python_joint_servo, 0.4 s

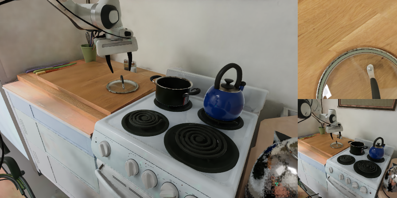R joints 4 25 10 -93 -8 124 13, 686 145 137, 12 -2 -99, 78 -62 10, 84. Camera 59 -474 439, 72 49 -48, 58 -81 4
arm.servo_j([0.077, 0.433, 0.179, -1.620, -0.135, 2.166, 0.228])
arm.gripper.move(0.084)

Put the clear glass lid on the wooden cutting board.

arm.servo_j([0.073, 0.398, 0.187, -1.581, -0.125, 2.088, 0.218])
arm.gripper.move(0.085)
